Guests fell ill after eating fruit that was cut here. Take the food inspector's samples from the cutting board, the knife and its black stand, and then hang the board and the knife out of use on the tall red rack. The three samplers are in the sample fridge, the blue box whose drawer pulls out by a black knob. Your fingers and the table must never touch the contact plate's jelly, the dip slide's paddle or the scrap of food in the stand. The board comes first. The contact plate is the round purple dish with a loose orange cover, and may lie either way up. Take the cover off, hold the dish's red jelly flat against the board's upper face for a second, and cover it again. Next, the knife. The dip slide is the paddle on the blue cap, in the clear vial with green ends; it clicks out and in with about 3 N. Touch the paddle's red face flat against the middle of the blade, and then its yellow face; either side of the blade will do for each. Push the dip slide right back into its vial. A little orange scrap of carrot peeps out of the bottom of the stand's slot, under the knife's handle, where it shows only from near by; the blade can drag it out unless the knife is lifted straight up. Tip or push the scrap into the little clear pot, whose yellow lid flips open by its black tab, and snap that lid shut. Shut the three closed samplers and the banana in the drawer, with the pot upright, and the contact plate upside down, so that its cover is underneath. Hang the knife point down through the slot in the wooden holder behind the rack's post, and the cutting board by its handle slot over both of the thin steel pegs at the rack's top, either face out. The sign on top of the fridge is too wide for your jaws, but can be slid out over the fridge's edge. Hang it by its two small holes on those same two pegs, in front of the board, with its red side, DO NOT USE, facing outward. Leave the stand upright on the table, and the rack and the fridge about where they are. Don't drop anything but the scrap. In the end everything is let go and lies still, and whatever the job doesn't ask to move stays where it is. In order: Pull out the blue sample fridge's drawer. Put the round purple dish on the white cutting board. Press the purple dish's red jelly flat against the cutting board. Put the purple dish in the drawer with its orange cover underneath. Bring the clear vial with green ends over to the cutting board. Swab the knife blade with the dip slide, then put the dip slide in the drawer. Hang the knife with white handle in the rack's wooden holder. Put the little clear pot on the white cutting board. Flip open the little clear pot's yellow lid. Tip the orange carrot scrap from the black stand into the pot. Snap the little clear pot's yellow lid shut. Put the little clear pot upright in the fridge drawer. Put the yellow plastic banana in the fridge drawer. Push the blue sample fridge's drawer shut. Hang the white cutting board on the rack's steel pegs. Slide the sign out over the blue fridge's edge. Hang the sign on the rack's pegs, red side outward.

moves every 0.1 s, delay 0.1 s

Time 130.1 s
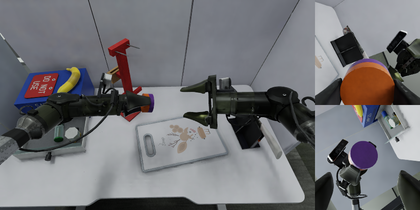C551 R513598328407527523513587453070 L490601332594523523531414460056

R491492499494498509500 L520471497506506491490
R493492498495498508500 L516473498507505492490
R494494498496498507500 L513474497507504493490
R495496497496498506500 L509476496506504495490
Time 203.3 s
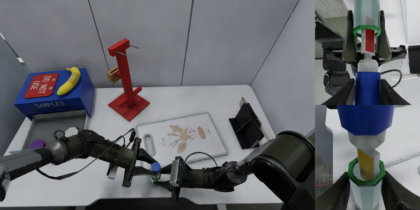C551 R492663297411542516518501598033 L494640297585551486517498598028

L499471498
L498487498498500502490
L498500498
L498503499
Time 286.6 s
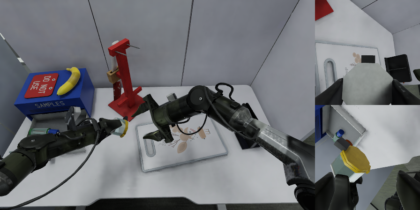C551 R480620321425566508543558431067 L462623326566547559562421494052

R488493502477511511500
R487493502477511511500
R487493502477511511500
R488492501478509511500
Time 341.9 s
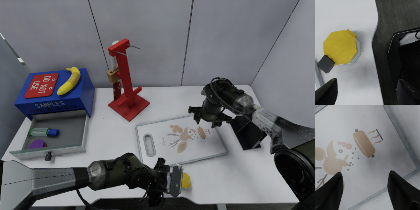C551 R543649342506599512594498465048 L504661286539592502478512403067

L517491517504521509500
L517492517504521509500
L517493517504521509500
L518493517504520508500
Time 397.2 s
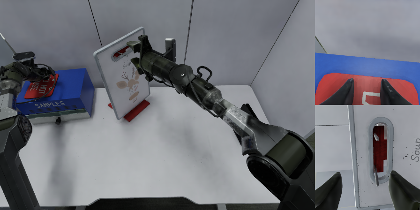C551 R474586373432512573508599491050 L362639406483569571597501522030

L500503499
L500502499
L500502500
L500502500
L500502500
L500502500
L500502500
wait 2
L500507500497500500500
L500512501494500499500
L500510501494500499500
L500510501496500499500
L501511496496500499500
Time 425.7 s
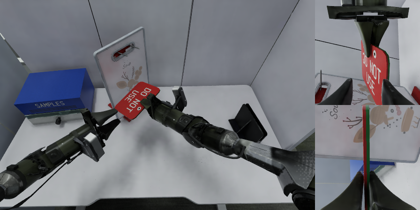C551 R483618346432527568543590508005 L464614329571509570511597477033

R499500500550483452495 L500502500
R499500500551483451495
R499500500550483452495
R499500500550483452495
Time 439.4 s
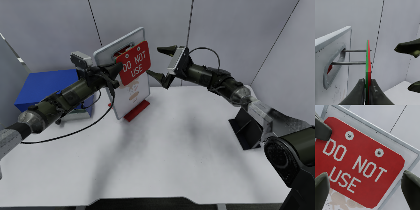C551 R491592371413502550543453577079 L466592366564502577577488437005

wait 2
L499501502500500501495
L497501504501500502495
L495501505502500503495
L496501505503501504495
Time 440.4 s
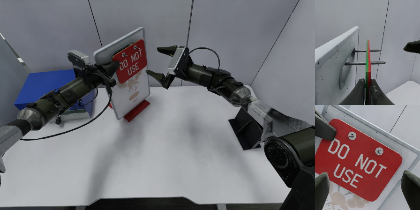C551 R491592371413502550543453577079 L462593370562502578578492438005

L503500499502501502495
L503500499502501502496
L503500499502501502495
L503500499
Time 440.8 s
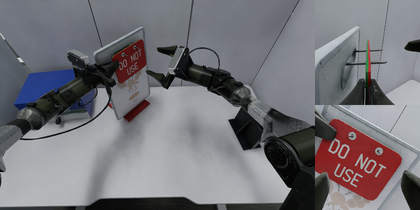C551 R491592371413502550543453577079 L462593370563502578578493438005

L503500499
L502500499
hold
L501500500500501500514
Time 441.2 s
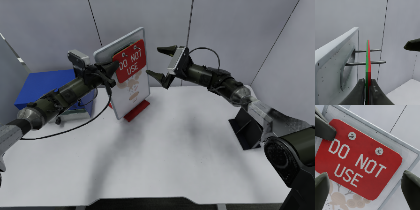C551 R491592371413502550543453577079 L462593369563502578578495437005

L501500500500501500510
L500500500499500500507
L499504500
L499505501
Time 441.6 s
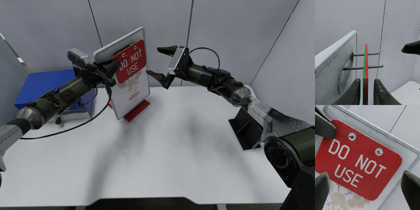C551 R491592371413502550543453577079 L463592369564500577577495436015

L498505501
L493505494
L488504487
L484503476
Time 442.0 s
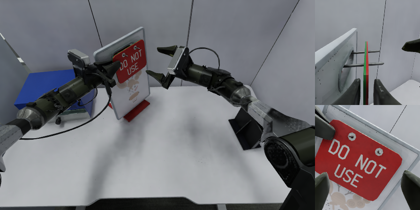C551 R491592371413502550543453577079 L462593369563502577577495437015

L485499470
L490498474
L494498476
L495498478
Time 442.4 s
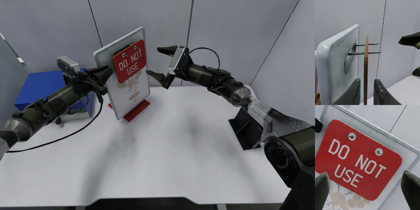C551 R491592371413502550543453577079 L457594361562503578578495438015

L496499479
L497499482
L498499485
L498499487
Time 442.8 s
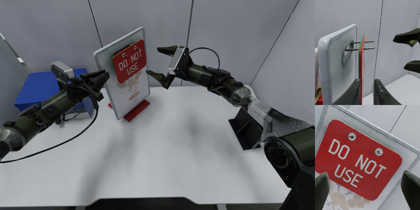C551 R491592371413502550543453577079 L455594356563502578578495438015

L498498487
L499499488
L499499488
L500499490
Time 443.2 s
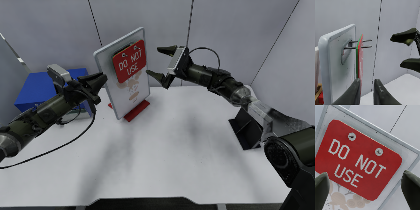C551 R491592371413502550543453577079 L454593353563502578578495438015

L500499493
L501499495
L501499496
L501499496
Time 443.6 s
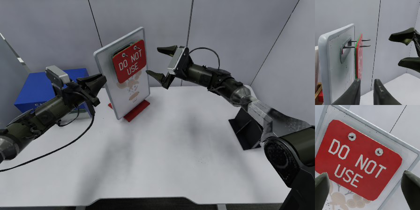C551 R491592371413502550543453577079 L454593352563502578578495438015

L501499497
L501499497
hold
hold
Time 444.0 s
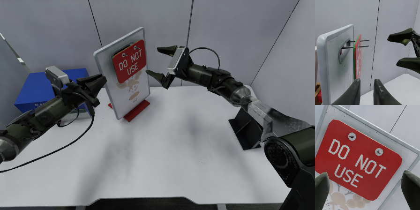C551 R491592371413502550543453577079 L454593351563502578578495437015

hold
hold
hold
hold
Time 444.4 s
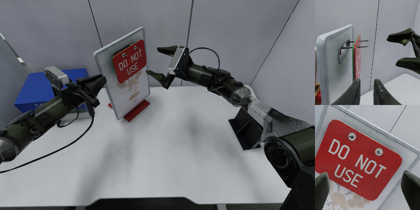C551 R491592371413502550543453577079 L454593351563502577577495437015

hold
hold
hold
hold
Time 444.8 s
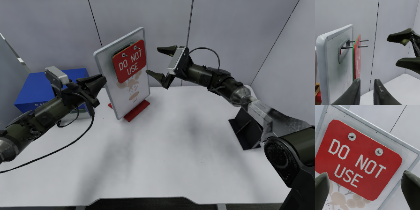C551 R491592371413502550543453577079 L454593351563502577577495437015

hold
hold
hold
hold
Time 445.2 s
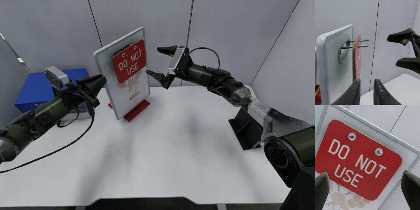C551 R491592371413502550543453577079 L454593351563502577577495437015

done
